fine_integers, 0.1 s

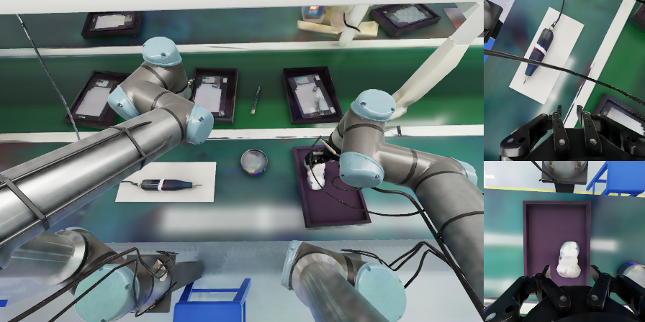R 350 -277 103, 0 0 -100, -6 100 0, 87. L 483 172 132, 0 0 -100, 90 44 0, 38. Camera 77 -11 753, 41 1 -91, -1 -100 -2
34982,-27717,10269,972,-31359,28,8704,48347,17217,13237,-16617,-26603,-21,3768

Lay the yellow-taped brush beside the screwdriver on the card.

34987,-27728,10270,964,-31373,37,8736,57414,9589,13444,-12792,-28639,-10,3774
